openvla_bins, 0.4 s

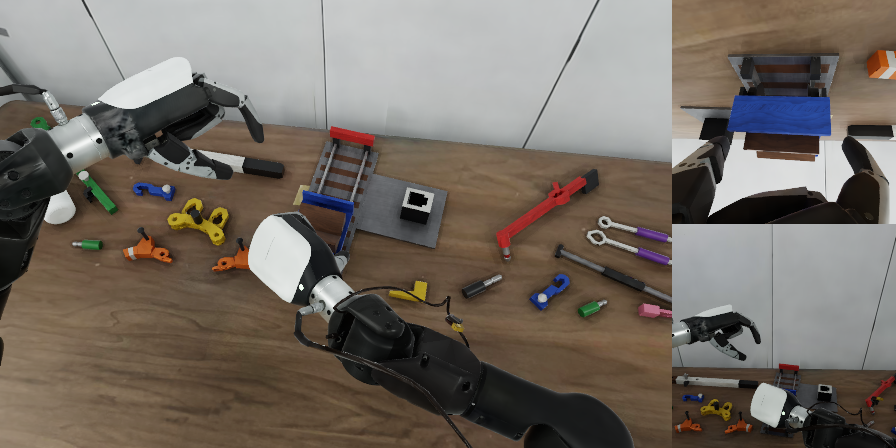R -43 37 761, 32 -26 91, -93 -29 25, 94, tips -15 94 180, -13 214 171, -12 129 110, -34 125 105, -51 127 109. L -107 -80 592, 69 58 43, 66 -75 -6, 39, tips 54 125 171, 50 186 164, 41 132 105, 62 128 97, 78 128 96. Camera 759, -1 -47 -88

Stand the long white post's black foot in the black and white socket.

125 132 119 128 128 128 246 128 128 128 128 128 128 128 128 128 128 128 128 128 128 128 107 118 168 126 93 114 94 128 128 128 128 128 128 128 128 128 128 128 128 128 128 128
